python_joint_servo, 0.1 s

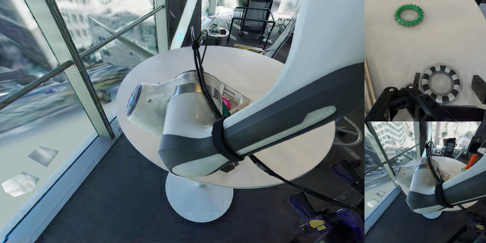R joints 34 51 6 -85 -27 94 -20, 477 249 26, -22 -68 -70, -95 31 0, 76. Camera 290 524 479, 60 -34 -73, -48 -88 1
arm.servo_j([0.594, 0.889, 0.100, -1.477, -0.466, 1.636, -0.340])
arm.gripper.move(0.076)

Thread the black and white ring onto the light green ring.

arm.servo_j([0.583, 0.909, 0.094, -1.482, -0.479, 1.676, -0.346])
arm.gripper.move(0.077)
